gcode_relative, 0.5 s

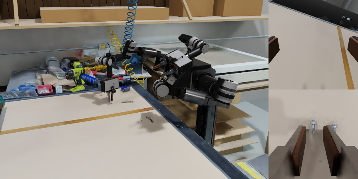R 593 -103 31, 0 1 -100, 92 40 0, 18. L 462 442 388, 93 1 -36, 12 -95 30, 74. Camera 1035 1612 757, -32 -88 -34, -94 35 0

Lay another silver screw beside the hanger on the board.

T1 G91 G1 X-1.7 Y3.8 Z-17.6 A0.0 B0.0 C0.0 S18.0
